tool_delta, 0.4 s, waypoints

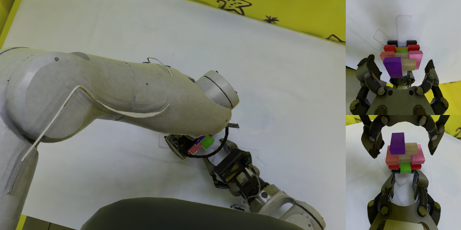R 91 987 131, -63 34 69, 74 0 68, 47. L 54 965 174, 0 100 0, 74 0 67, 120. Camera 1022, 0 98 21, 100 0 0

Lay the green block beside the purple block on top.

R501502503504500499499 L499498502501500498501
